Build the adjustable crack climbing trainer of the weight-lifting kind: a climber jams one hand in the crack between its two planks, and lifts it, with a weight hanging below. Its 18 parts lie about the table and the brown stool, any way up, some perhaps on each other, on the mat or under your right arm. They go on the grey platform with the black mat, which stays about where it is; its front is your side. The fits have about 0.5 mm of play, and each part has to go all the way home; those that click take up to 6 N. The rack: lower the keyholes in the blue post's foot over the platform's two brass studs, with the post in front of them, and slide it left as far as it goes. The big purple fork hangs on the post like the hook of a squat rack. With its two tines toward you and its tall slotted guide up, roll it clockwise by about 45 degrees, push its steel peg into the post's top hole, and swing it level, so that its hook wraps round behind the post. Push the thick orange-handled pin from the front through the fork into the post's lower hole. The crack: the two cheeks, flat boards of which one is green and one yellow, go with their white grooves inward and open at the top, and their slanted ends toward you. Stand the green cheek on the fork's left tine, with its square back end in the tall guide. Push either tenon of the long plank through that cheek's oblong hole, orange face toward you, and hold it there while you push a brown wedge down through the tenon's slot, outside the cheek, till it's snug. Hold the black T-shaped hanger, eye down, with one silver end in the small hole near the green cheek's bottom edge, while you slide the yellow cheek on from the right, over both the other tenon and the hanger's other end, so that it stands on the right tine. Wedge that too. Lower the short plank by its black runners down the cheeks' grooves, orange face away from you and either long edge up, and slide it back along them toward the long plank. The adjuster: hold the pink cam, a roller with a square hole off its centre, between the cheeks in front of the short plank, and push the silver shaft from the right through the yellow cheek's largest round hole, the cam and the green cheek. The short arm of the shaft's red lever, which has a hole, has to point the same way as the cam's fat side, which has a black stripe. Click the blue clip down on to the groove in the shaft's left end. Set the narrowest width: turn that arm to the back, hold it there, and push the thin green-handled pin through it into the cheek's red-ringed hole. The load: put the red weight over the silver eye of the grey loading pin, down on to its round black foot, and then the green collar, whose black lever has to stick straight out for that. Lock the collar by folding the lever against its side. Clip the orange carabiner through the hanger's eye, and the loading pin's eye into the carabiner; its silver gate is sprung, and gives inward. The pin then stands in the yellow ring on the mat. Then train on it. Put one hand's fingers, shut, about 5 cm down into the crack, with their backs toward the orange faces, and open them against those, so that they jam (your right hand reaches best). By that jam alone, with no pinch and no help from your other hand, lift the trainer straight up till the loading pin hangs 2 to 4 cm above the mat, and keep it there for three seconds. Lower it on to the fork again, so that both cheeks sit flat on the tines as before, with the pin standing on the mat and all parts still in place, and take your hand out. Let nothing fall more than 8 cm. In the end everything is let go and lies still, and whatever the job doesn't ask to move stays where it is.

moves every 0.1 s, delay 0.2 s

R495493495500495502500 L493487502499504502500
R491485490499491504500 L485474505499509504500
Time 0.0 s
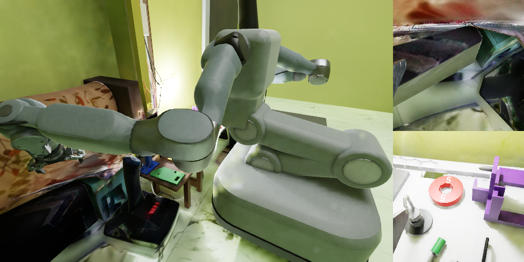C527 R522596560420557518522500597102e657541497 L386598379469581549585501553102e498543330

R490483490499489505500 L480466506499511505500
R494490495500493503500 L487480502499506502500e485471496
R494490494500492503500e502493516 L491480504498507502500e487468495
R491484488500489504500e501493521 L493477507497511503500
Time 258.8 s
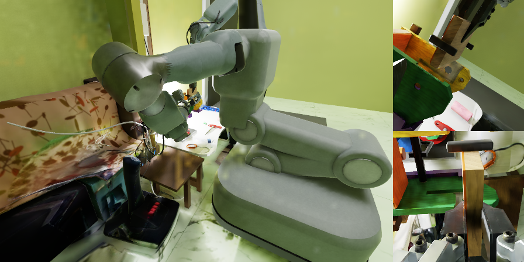C527 R494566499485596477585501448012e569437548 L493564482517492598586452481101e472514337

L499500506499498499500
Re498494490 L500499506
Re498493488 L501499505500499499500
L501499503
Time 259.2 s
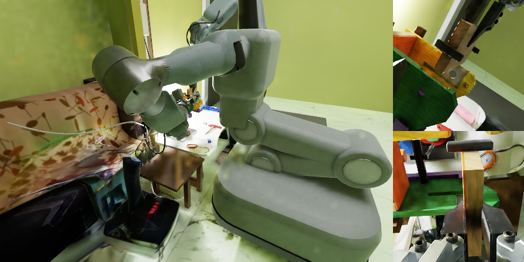C527 R494566499485596477585501448012e569436545 L492564484515493599586451484101e471515338

L502500501
hold
hold
R500502499
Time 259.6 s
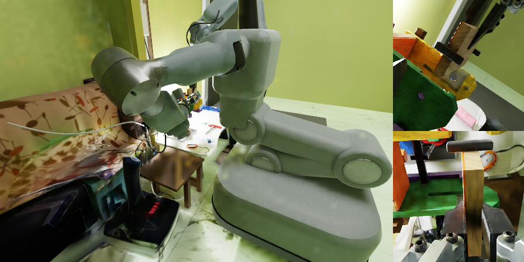C527 R494566499485596477585501448012e569434543 L492564485514492599586451484101e470516338

R501504499
R502506499
R502506499
R502506498
R502506498
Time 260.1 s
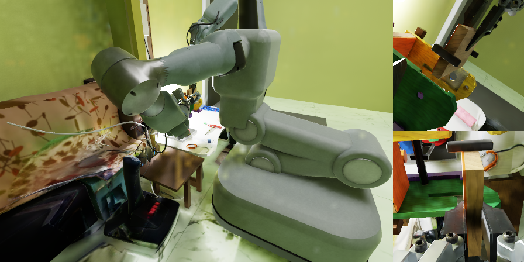C527 R494567499485596477585501448012e568434543 L492564485514492599585450484101e470516338

R502507499
R501507499
R501507500
R502507500
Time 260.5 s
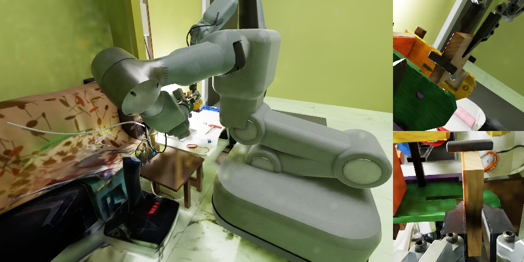C527 R494569499485596477585501448012e566435543 L492564485514492599585450484101e470516339

R502507500
R502507500
R501504500
R501502500
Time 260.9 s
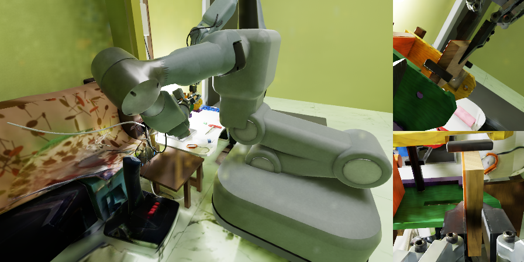C527 R494571499485596477585501447012e564435544 L492564485514492599585450484101e470516339

hold
hold
R501503499
R500505500
R501506499
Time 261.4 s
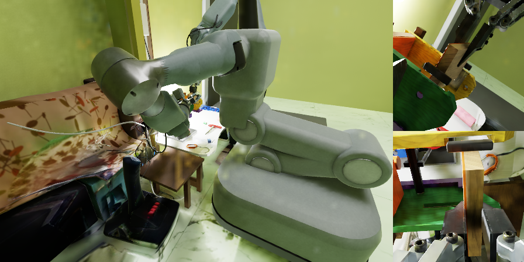C527 R494572499485596477585501448012e563435544 L492564485514492599585450484101e470516339

R501506500
R501507500
R501507500
R501509500
